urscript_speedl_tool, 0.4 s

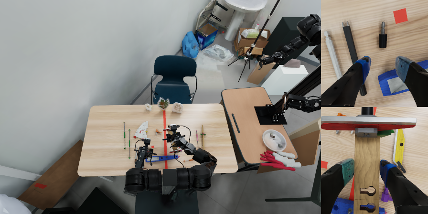R 88 1207 443, -21 83 51, 97 11 23, 32. L -94 1278 337, 4 95 29, 98 1 -18, 34. Camera 1329, 1 87 50, 100 -1 0

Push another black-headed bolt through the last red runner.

speedl(in_tool([-0.022, 0.019, -0.017, 0.02, 0.19, 0.02]), a=5) # right
rq_move(255) # right
speedl(in_tool([0.000, 0.000, 0.000, 0.00, 0.00, 0.00]), a=5) # left
rq_move(160) # left
